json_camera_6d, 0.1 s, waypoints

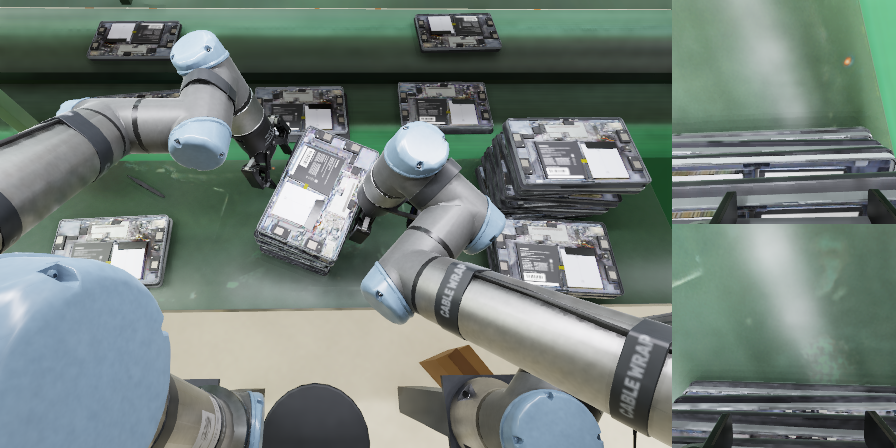R 54 -19 742, -18 26 95, -35 89 -31, 88. L -122 -119 763, 25 41 88, 34 -89 32, 88. Camera 771, 1 -41 -91
{"right": {"position": [0.054, -0.019, 0.742], "rotation": [0.921, 0.384, 0.070, -0.345, 0.885, -0.311], "gripper": 0.088}, "left": {"position": [-0.122, -0.119, 0.763], "rotation": [-0.906, -0.216, 0.363, 0.338, -0.887, 0.316], "gripper": 0.088}}

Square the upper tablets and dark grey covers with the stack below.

{"right": {"position": [0.038, -0.030, 0.745], "rotation": [0.921, 0.383, 0.070, -0.345, 0.885, -0.311], "gripper": 0.088}, "left": {"position": [-0.126, -0.120, 0.761], "rotation": [-0.906, -0.215, 0.364, 0.338, -0.887, 0.316], "gripper": 0.088}}
